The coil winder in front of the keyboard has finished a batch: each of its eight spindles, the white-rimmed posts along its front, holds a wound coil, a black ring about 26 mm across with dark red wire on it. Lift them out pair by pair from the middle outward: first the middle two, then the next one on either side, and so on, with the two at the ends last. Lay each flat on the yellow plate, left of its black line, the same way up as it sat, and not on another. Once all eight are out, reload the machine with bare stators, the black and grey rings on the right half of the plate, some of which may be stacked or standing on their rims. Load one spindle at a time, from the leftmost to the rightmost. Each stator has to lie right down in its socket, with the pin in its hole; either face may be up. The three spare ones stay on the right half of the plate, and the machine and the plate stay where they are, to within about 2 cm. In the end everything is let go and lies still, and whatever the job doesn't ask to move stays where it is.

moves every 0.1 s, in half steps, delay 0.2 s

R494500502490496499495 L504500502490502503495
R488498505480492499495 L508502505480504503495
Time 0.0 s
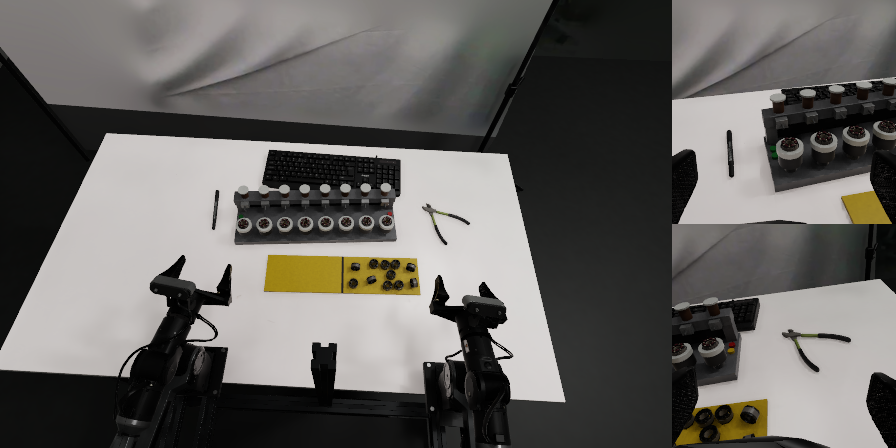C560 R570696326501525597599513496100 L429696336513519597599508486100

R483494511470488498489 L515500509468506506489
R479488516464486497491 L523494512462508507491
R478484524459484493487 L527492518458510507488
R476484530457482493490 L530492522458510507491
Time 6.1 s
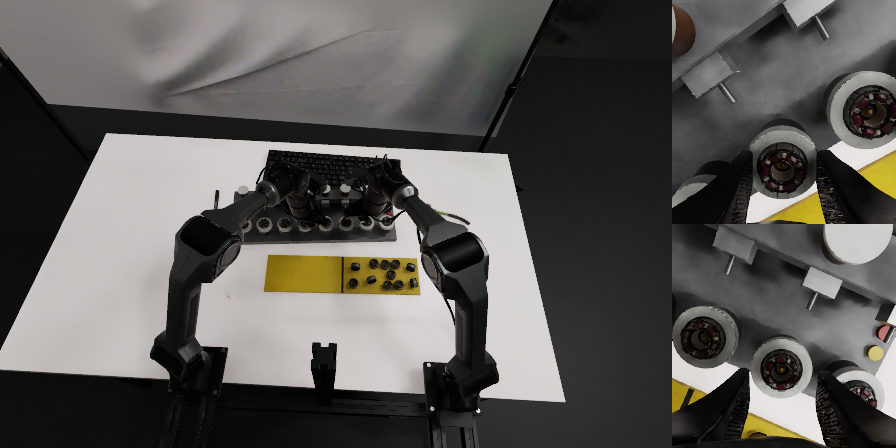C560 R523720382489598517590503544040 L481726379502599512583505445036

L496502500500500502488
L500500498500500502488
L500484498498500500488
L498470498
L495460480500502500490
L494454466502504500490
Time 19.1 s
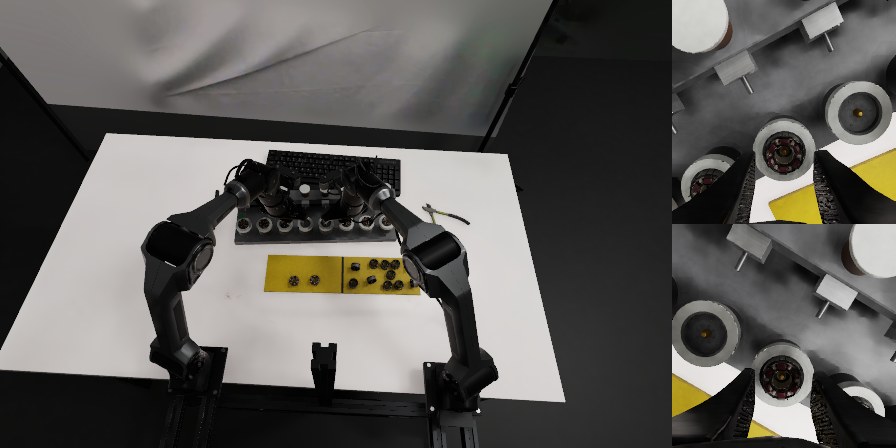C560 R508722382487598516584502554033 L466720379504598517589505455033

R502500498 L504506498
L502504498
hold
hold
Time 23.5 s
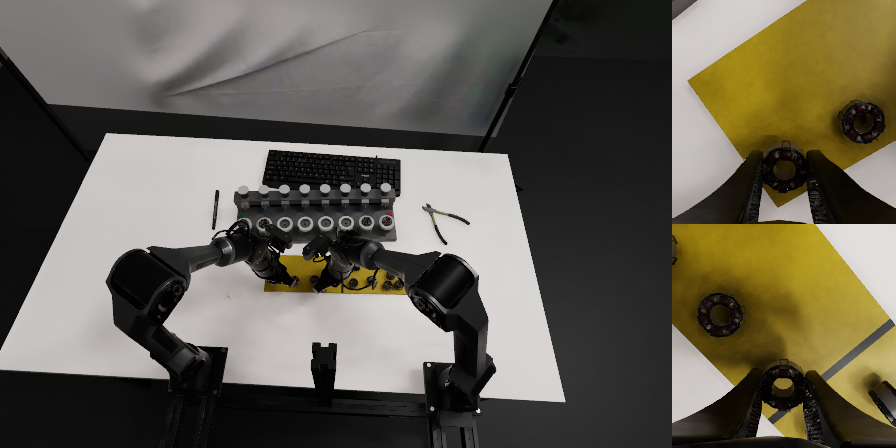C560 R499738343485598509566503575025 L459736343504599515582505443025

R496488502 L502490498
R496486502 L502490500
R496490502 L502490500
R498494502 L502490500
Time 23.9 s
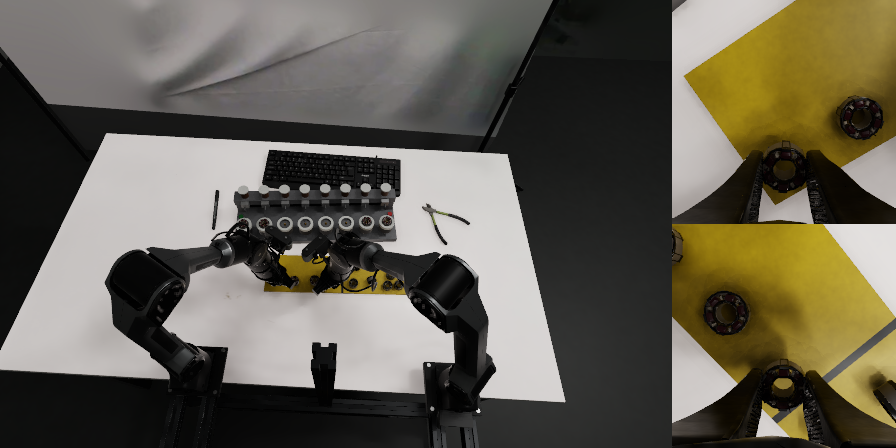C560 R499737343485598510566503575025 L459737343504599515582505443025

L502492498
L500496498
hold
hold
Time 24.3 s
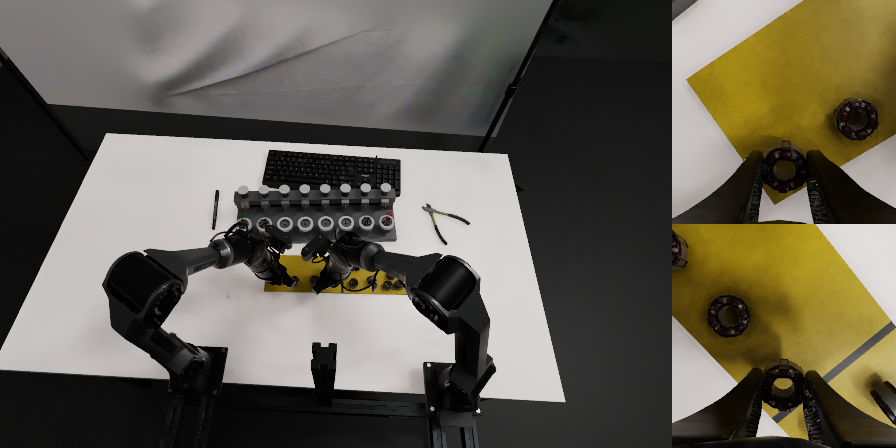C560 R499736343484598511566502575025 L460735343505598517582505443025

hold
R500510500 L498510498498502502490
R500520500498500498490 L498522498496502502490
R502534500 L500534498494502504490
R502546498496500496490 L500546500494502504490
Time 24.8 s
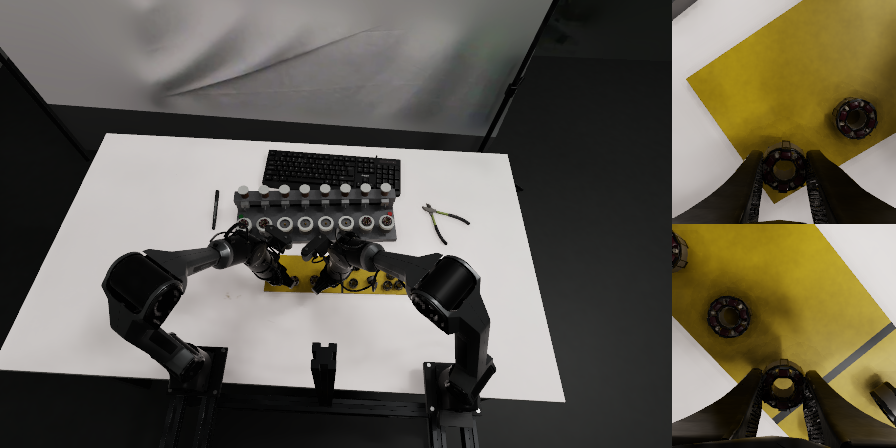C560 R499736343484598511566502575025 L460736343505599516582505443025

R502536498 L500534502
R502524498 L502520502
R502512498 L502508502
R502508498 L502506502
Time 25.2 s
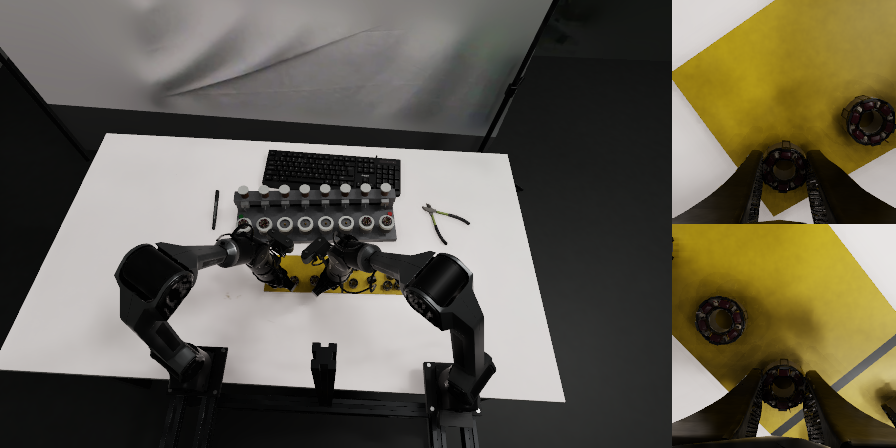C560 R499741343485598510566503575025 L459741342503599514582505442025

R502506498498500498514 L500504502498500500514
R502506498498500498509 L500504502500500500508
R504484502 L498482506
R506462506498502498500 L499464508500498500500
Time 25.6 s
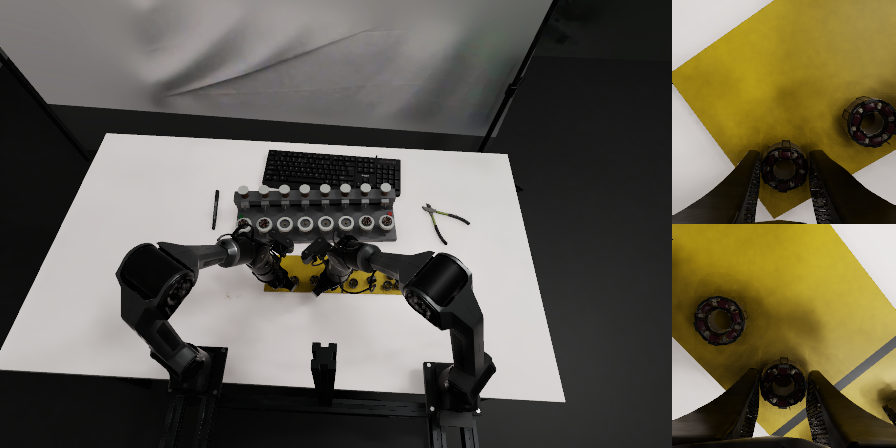C560 R499741343485598510566503575035 L459741342503599514581505442034

R522446529498512498500 L492446529500492500500
R536438554500520500500 L487436549502486498500
R549444569500524500500 L482440561502482498500
R551450571500524500500 L483448565502482500500
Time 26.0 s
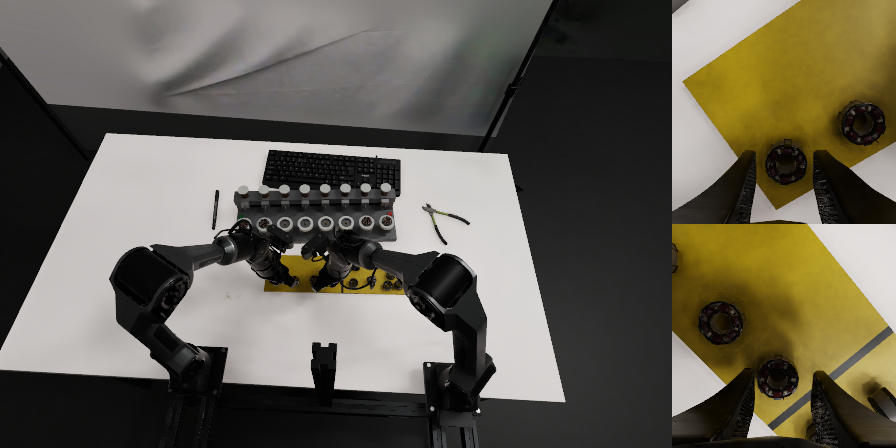C560 R500735347485598511569502572034 L459735345503599513583505444032

R546458561498520500500 L484456559502484500500
R544460561498520500500 L482462559500484500500
R546464561498520500500 L478468562500484500500
R544468559498520498500 L478472562500484500500
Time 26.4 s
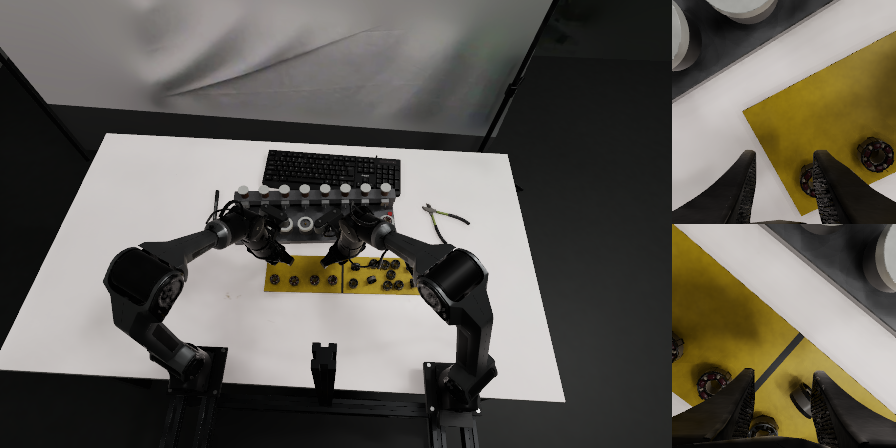C560 R507727359486598514578502563034 L458727356503599516587505452032

R546480559496520498500 L478476564500484500500
R546488557496520498500 L478482562498484500500
R544492553496518498500 L480486556498486502500
R535496540496514498500 L483490541498488502500
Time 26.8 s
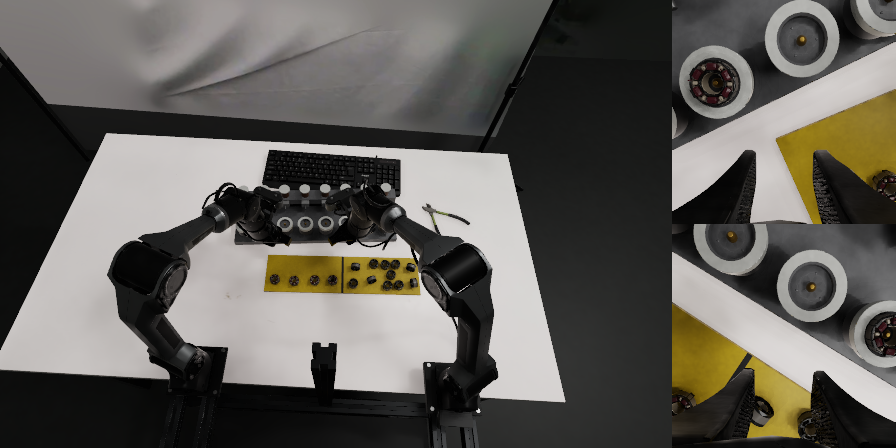C560 R514722370487598517584502554034 L456722366503599517591505459032

R528500532496510498500 L484494535498490500500
R526502526496508498500 L486498533500492500500
R524504522496508498500 L488500531500494500500
R521504519496506500500 L490500525
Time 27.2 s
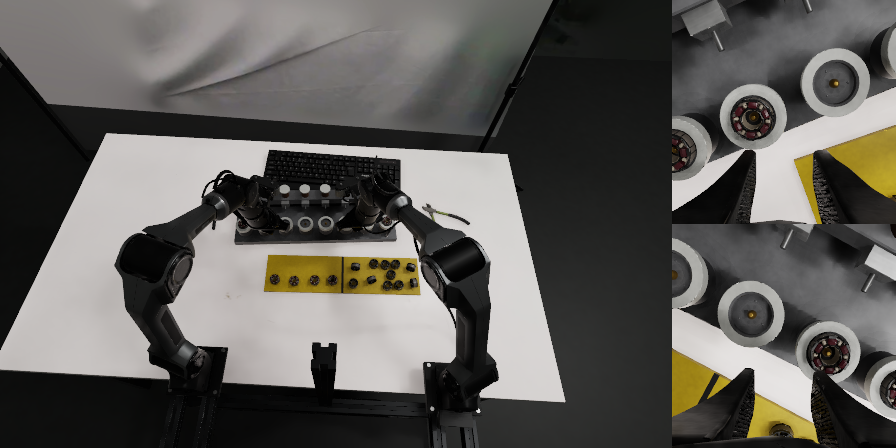C560 R518722377488598517587502548034 L454721372501599517593505463032

R517504515496504500500 L492498523498496500500
R515504513 L491498521
R513502513496504500500 L489498519500496500500
R513502511 L489500519
